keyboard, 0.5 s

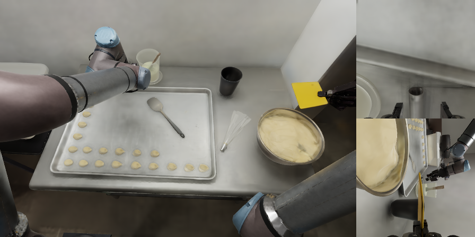R 522 548 440, -89 28 36, -26 -96 10, 3. L -266 689 678, -6 94 34, -98 0 -18, 50. Camera 752, -1 85 53, 100 1 0

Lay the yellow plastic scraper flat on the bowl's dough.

R> a61 f18 s110 k2 l5 x3
